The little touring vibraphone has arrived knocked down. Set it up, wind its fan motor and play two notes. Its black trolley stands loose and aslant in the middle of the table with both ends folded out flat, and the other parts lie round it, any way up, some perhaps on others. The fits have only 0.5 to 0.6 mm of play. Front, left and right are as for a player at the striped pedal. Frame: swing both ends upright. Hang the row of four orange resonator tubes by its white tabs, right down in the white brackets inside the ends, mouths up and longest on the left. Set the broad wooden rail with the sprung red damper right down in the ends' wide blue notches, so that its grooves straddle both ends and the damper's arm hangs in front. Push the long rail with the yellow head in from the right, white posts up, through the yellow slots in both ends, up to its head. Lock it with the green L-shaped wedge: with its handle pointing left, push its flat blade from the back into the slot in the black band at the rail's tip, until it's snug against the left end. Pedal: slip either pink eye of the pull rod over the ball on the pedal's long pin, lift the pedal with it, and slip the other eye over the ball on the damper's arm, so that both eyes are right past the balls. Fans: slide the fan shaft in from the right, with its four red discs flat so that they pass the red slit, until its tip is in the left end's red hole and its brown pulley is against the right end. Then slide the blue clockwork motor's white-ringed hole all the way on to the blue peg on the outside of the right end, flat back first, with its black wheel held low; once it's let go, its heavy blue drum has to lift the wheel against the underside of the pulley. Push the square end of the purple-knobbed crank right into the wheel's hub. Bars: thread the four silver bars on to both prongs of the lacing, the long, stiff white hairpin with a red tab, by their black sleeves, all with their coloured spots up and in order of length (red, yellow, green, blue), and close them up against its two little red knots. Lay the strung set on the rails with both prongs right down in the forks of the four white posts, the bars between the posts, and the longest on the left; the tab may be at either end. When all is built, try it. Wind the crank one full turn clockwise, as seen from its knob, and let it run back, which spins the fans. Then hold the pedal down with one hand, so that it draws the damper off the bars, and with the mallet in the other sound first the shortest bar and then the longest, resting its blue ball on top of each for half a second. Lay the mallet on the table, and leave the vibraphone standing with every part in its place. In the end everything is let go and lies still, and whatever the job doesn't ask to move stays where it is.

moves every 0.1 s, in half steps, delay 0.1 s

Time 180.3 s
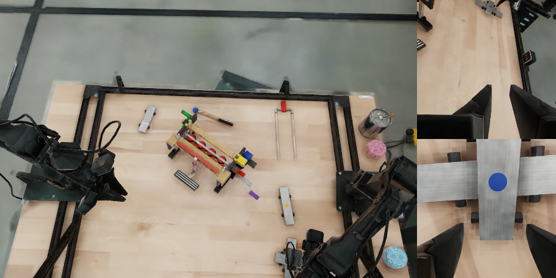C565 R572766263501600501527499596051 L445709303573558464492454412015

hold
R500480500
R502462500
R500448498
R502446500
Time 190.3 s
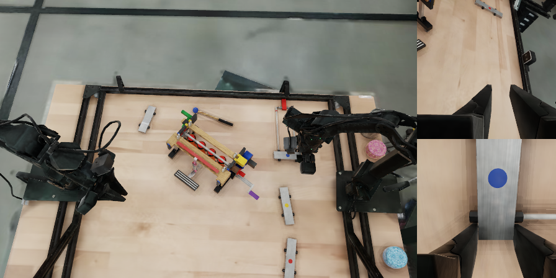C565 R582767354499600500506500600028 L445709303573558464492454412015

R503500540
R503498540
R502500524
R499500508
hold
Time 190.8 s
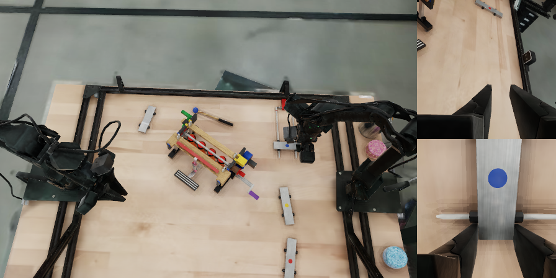C565 R582767362499600500506500600028 L445709303573558464492454412015

hold
hold
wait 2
R500500500502500500514 L500500500500500500527
R502500500502500500505 L500500500500500500527
L500500500500500500517
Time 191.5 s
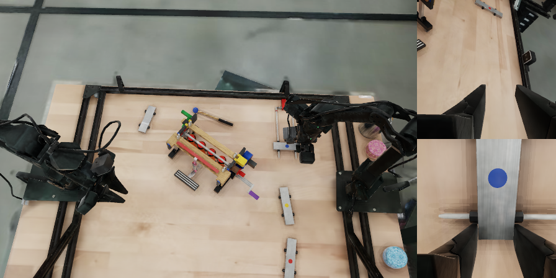C565 R582767361499600500506500600032 L445709303573558464492454412032

hold
hold
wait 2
R498468500 L520516527507484512500
R498436500 L541530553511470521500
R482412499513496513500 L554546587514460531500
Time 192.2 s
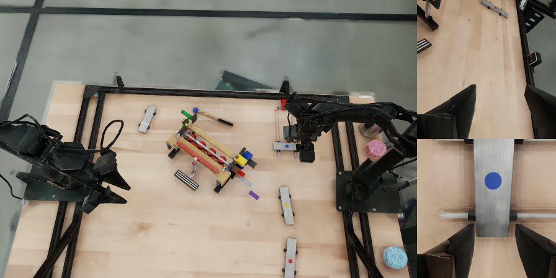C565 R582763362498600501506499600033 L448710306573562470500456410041

R464404498526494526500 L555552605512454535500
R449392491537492540500 L543556615509452540500
R447384483541492548500 L533556616507454540500
R452380471539490552500 L518558621502454538500
R462380462535488554500 L508560620498456538500
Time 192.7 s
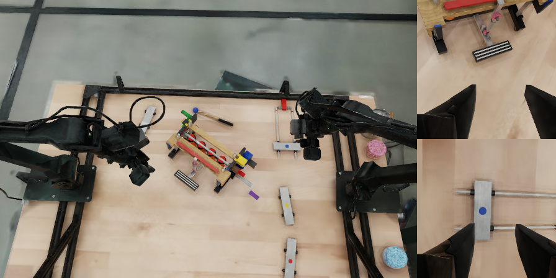C565 R572737360469592525503475597033 L459725333553585502548472417041

R475384453531488554500 L492562621494458536500
R487392451527488552500 L481560617492458537500
R495416458519490543500 L465562614488458535500
R502436466514492533500 L459562609486458533500
R503468482507496518500 L446564600482460529500
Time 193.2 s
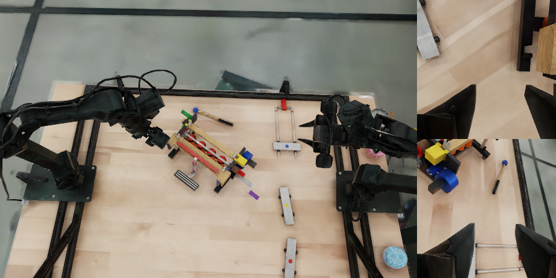C565 R566712349433563539510455589033 L454740362521597510582489444041

R502490496 L442558590482462527500
L446548568485470521500
L459536549487478515500
L478518525492488506500
L493504508
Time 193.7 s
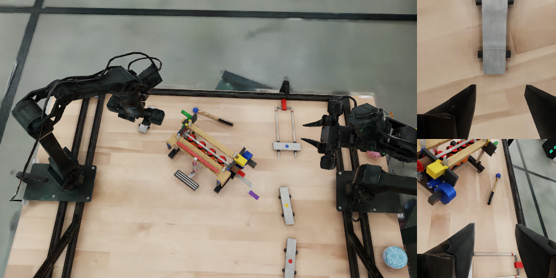C565 R567708348429557540512453588033 L442753380500600500595500468041

hold
hold
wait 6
L502526500
L502550502502500498500
L502558502
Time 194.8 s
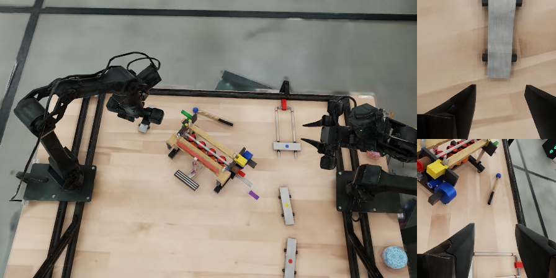C565 R567709348429557540512453588033 L442756380500600500595500469041

L502550500
L502544502
L500542500
L498526500
L500508500
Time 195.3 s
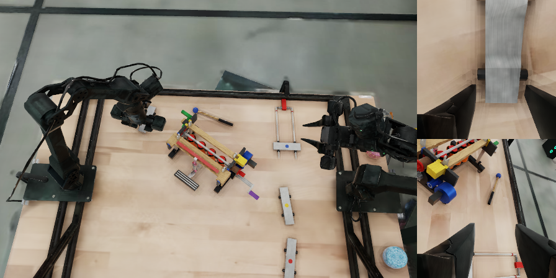C565 R567709348429557540512453588033 L442767381501600500595499469041

hold
hold
hold
L500502498500502500460
L500502500500500500460
L500500500502500500472
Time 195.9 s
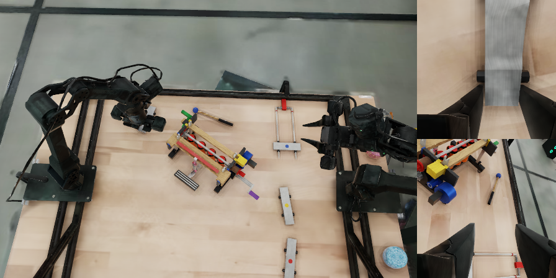C565 R567709348429557540512453588033 L442768381501600500595499468028

L500500500500500500474
L500500500500500500474
L500500500500500500474
L498472500
L498444498
L498436500
L498440500
L500464502
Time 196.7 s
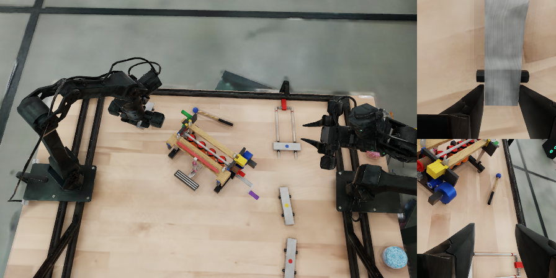C565 R567708348429557540512453588033 L442758380501600500595499468028

L500486500
hold
hold
hold
R474484500495498514510 L531486508509510489490
R450466501492496529510 L561472514519520479490
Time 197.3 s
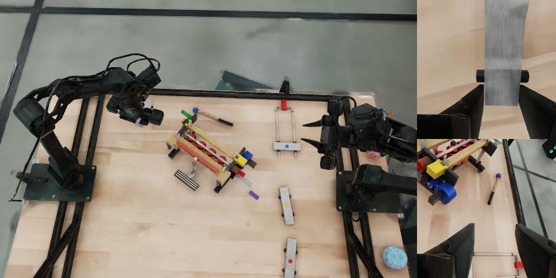C565 R566708348428556540513454588034 L442755381502600501595499468028

R422446499485490543506 L591450516528530466490
R410434496483486551500 L605436513532534462490
R407424488479480555500 L609424505534536460490
R411420482479476555500 L604416497532536462490
R422422475481472553500 L598410490532534462490
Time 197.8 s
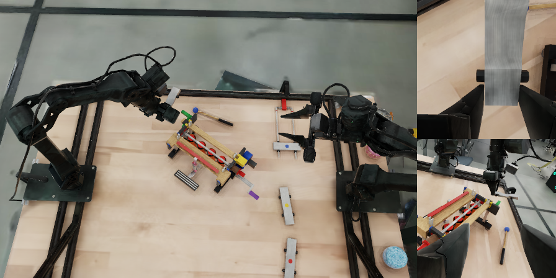C565 R546694347407529524517473595042 L466742383533592520580484442028

R434426470481468549500 L591406484532532462490
R454444473486472537500 L585400475530530464490
R470456476490476529500 L578396467530530464490
R487480487495488514500 L584406459530532462490
R496496494498496504500 L589418452532534462490
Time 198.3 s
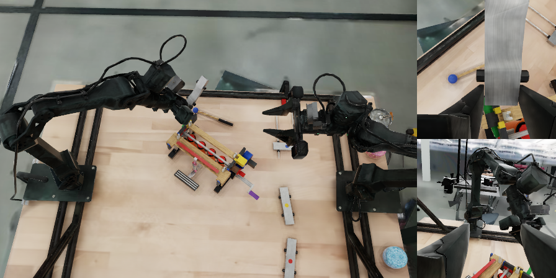C565 R533679341400497501502489599042 L488719378567569527554480418028

L590432440534534462490
L592440432534536460490
L585442418531536458490
L575438415531534458490
L558438408531532458490
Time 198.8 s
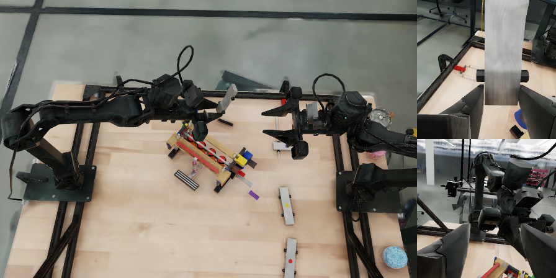C565 R533679341400496501501490600042 L511702361593534516520492402028

L546440409530530460490
L529452426522522467490
L516464443516516475490
L506480472507508488490
L501494490
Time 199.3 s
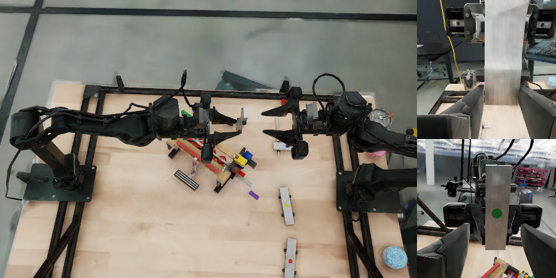C565 R533679341400496501501490600042 L520690343600505500500509400028

hold
hold
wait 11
R478498499
R456496499502498502500
R450496501
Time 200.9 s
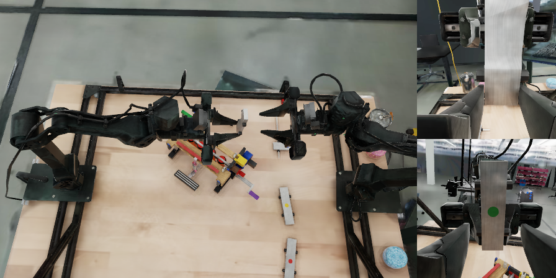C565 R530679341400497500501490599042 L520690342600504500499509400028

R456496501
R460498501
R462496500
R476496502
R492498501
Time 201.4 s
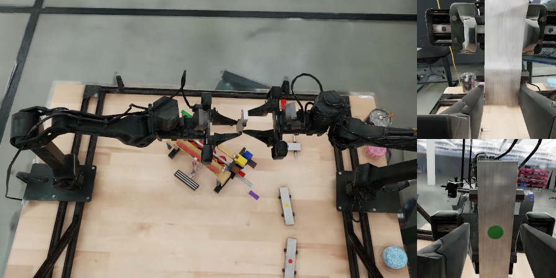C565 R520679341400496500500489599042 L520690342600504500499509400028

hold
hold
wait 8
R500500502500500500460
R500500500500500500460
R500500500500500500472
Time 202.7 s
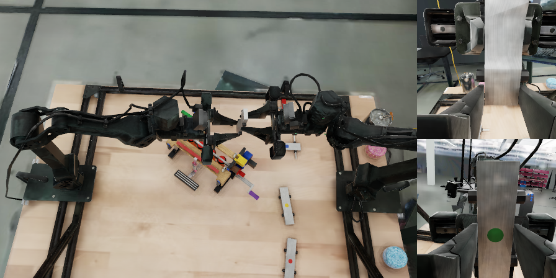C565 R519679341400496500500489599028 L520690342600504500499509400028

R500502500500500500474
R500498502500500500474
R500500500500500500474
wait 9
L502498500500500498515
L500502500500500500515
L500500500502500500514
hold
hold
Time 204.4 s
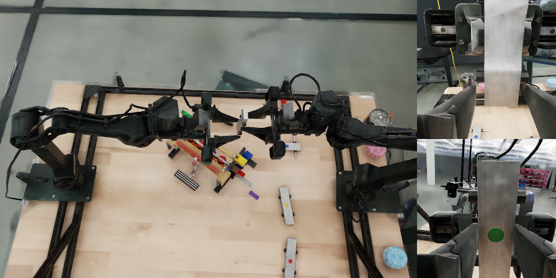C565 R519679341400496500500489599028 L520690342600504500499509400042

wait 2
L470500500
L440502500
L416508499497498510500
L406508498497496518500
R505528510497506482490 L392518497496492528500
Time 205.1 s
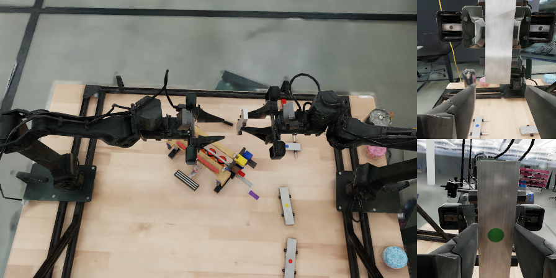C565 R519679341400496500500489599028 L510690342600505500499510400042

R509556519494514464490 L385530495494490536500
R529584522492518444490 L381540495496490538500
R547600521490520435490 L383544493496492538500
R569600512492518432490 L385548493498492534500
R580600505494514432490 L383552495498492534500
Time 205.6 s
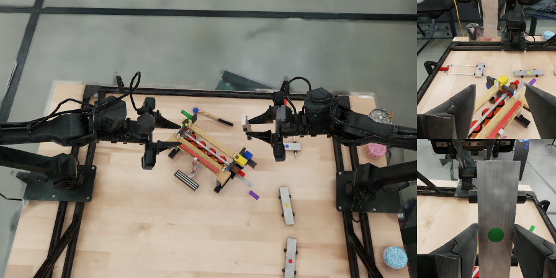C565 R525694344405530510508493599028 L481696341594534506504506400042

R565606506494508440490 L391552495500492530500
R544618505493504446490 L399550494500494528500
R536622504493504450490 L422542495499496522500
R542620501493502448490 L438534498499496516500
R554618499493500448490 L468516500501498508500
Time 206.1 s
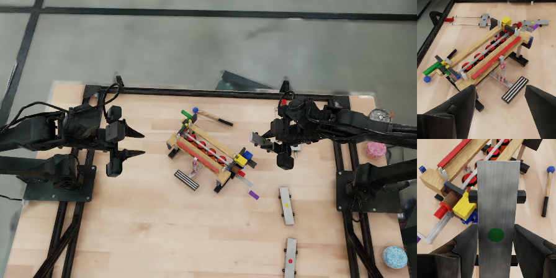C565 R541724346437576513512493599028 L454708339581557511508507401042

R562612494491500448490 L490506501
R573606489491500446490
R577600487491498446490
R585590485491496446490
R585578483491496448490
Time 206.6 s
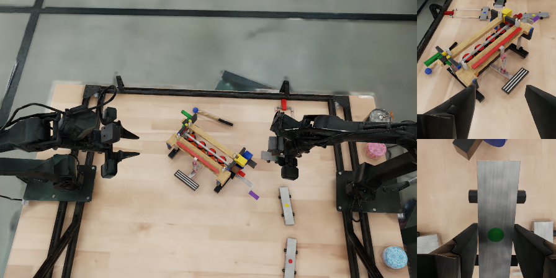C565 R558750343477597505509497600028 L451709339580559511508508401042

R563566490492496462490
R542560499494498476490
R518550507497498490490
R509544509
R500522506
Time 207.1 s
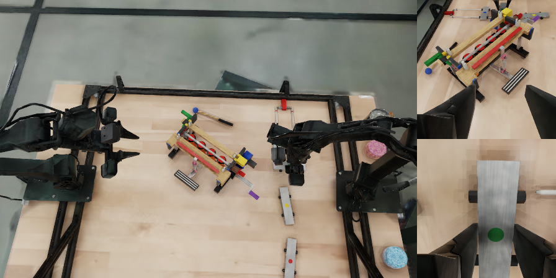C565 R570765342500600500506500600028 L451709339580559511508508401042

R500508502
hold
hold
hold
hold
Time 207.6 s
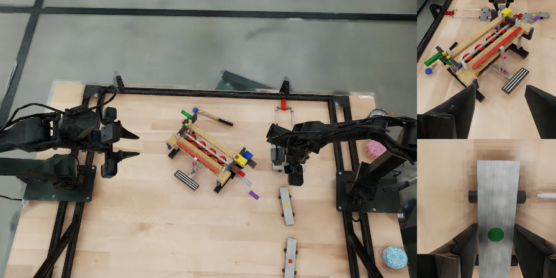C565 R570767343500600500505500600028 L451709339580559511508508401042

R500504502
R500506504
R500508504
R498508504
R500506502
R500500500
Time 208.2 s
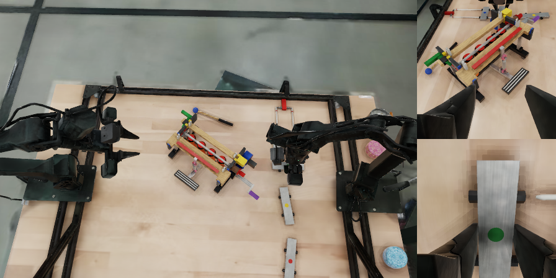C565 R570768344500600500506500600028 L451709339580559511508508401042

hold
R500500500
R502498500
hold
R502498504
R502498506
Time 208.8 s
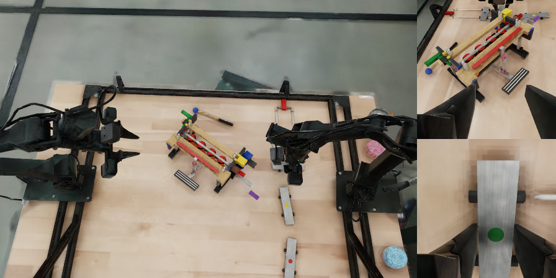C565 R570768344500600500506500600028 L451709339580559511508508401042

R503498508
R501498508
R499500510
R501500510
R501500508
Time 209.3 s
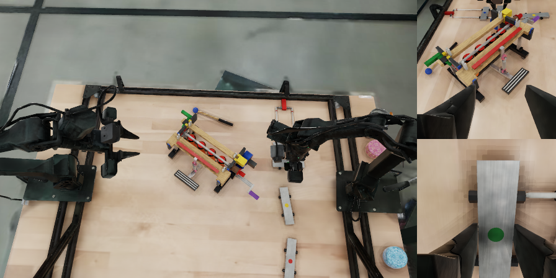C565 R571767346500600500506500600028 L451709339580559511508508401042

R501500508
R499500510
R499500510
R501500508
hold
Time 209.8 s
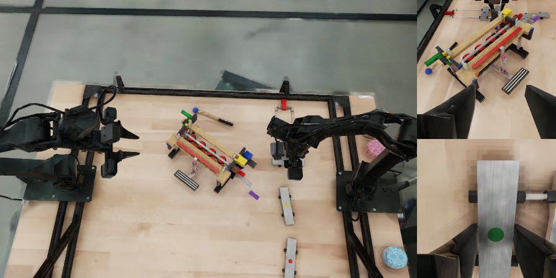C565 R571767348500600500506500600028 L451709339580559511508508401042

hold
hold
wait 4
R501498510
R503498520498498500490
R504500530
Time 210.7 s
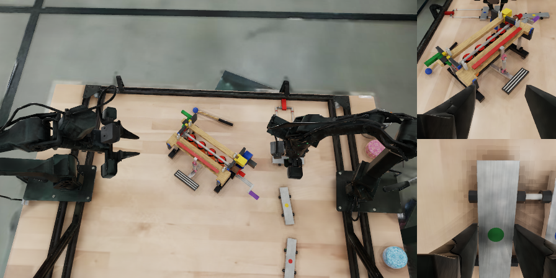C565 R571767350500600500506500600028 L451709339580559511508508401042

R502500536
R502500538
R502500538
R502500538
R501498540
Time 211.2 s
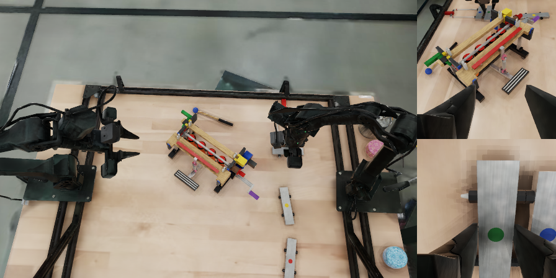C565 R571767359500600499505501600028 L451709339580559511508508401042

R501500522
R501500508
hold
hold
hold
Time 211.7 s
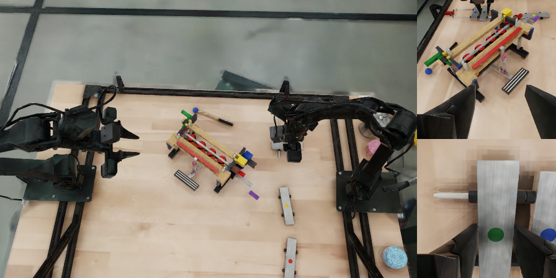C565 R571767363500600499504501600028 L451709339580559511508508401042

R500500498500500500514
R502500498500502500505
hold
hold
hold
hold
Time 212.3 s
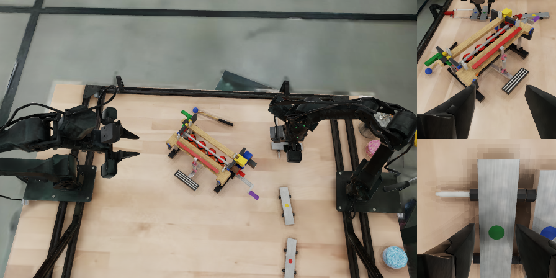C565 R572767362500600499505501600033 L451709339580559511508508401042

hold
R500470500500498500500
R500440500
R482442469504472496500
R466462438505450492500
R459482414507432490500
R462490408507426490500
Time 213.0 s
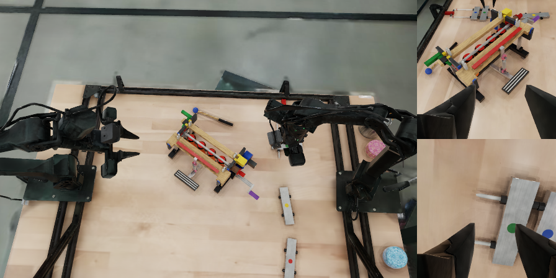C565 R567757354503600501482499598033 L451709339580559511508508401042

R474496401507424490500
R476494401509422491500
R486494405509424491500
R492494404509424489500
R502494406511424489500
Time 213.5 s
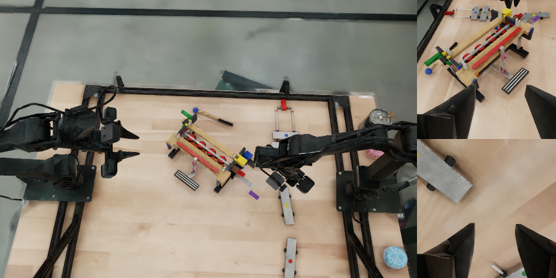C565 R561755331506599512425497566033 L451709339580559511508508401042

R506492405511422491500
R515492413512426493500
R519492421512432493500
R516494439510446495500
R515496453508458497500
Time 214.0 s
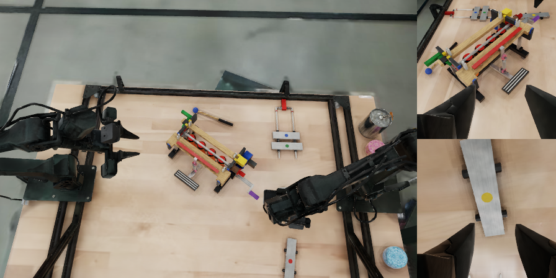C565 R564754309501597524400499508033 L451709339580559511508508401042

R507496478504478500500
R504498494502492500500
hold
hold
hold
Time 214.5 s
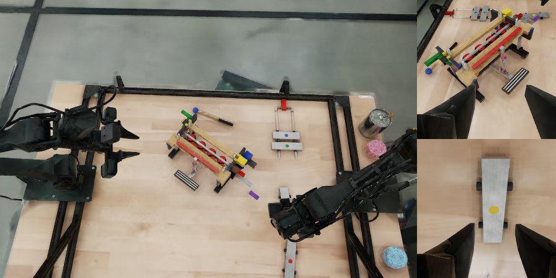C565 R565753305499597526400500494033 L451709339580559511508508401042

R499524508500500500510
R497548514500500500510
R497556516500500500506
R497550514
R497542512
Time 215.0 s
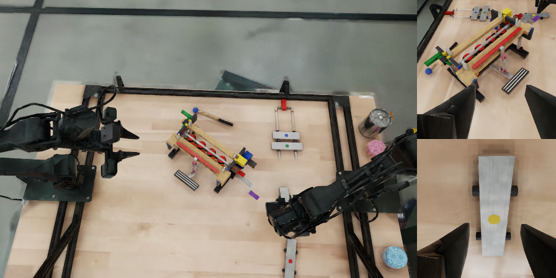C565 R565761308499597526400500494042 L451709339580559511508508401042

R499540510
R500524506
R500510502
R500500500
hold
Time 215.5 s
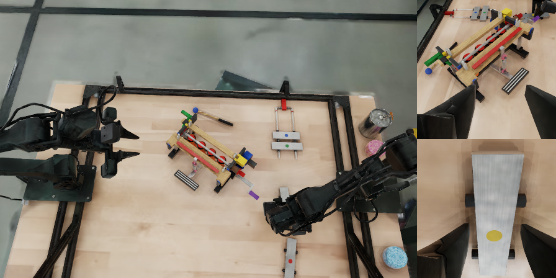C565 R564768309498597526400500494042 L451709339580559511508508401042

hold
hold
hold
hold
R498500500500500502460
R500502500500498500460
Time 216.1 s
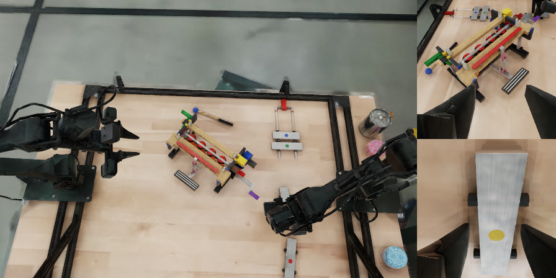C565 R565767310499597526400500494035 L451709339580559511508508401042

R500500500500500500472
R500500502500500500474
R500500500500500500474
R500500500500500500474
R502472500
R502446500
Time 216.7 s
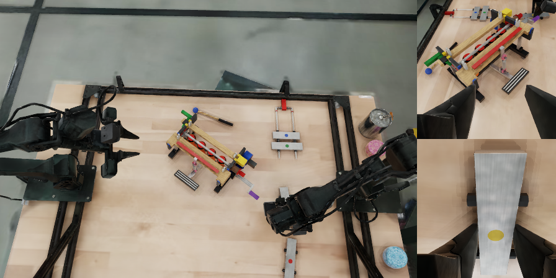C565 R564767310498597526400499494028 L451709339580559511508508401042

R500436500
R500440500
R500464500
R500488500
hold
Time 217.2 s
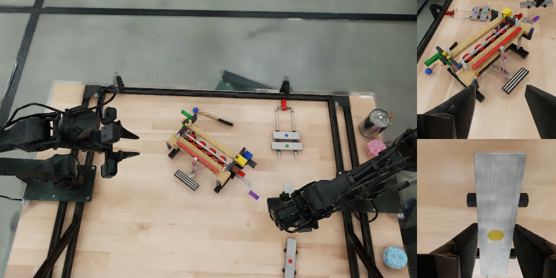C565 R565755310499597526400500494028 L451709339580559511508508401042

hold
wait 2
R501498514498520498490
R502496528496542498490
R505494542494566498490
R509492548496576496490
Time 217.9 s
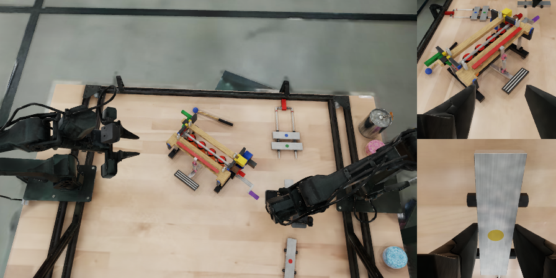C565 R565754313503597524401500513028 L451709339580559511508508401042

R509490550496580496490
R511490547496580496490
R515490545496580496490
R517488543498580494490
R515490545500580494490
